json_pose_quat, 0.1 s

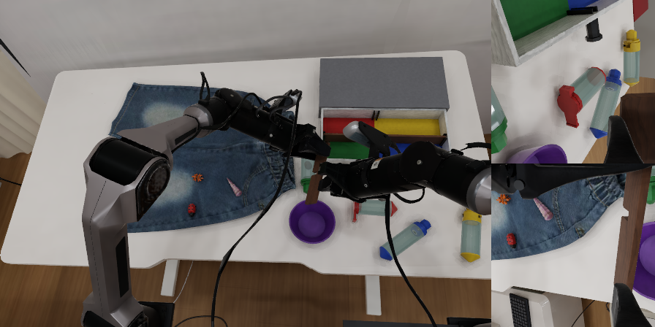R 257 -53 186, 17 55 -82, -13 -81 -57, 22. L 349 -35 154, -15 -81 -57, -18 -55 82, 35. Camera 1 1 856, 41 15 -90, 5 -99 -14
{"right": {"position": [0.257, -0.053, 0.186], "rotation": [0.296, -0.949, 0.089, -0.060], "gripper": 0.022}, "left": {"position": [0.349, -0.035, 0.154], "rotation": [0.462, 0.879, -0.117, -0.024], "gripper": 0.035}}

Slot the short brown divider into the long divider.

{"right": {"position": [0.258, -0.049, 0.180]}, "left": {"position": [0.350, -0.035, 0.155], "rotation": [0.461, 0.880, -0.115, -0.024], "gripper": 0.000}}
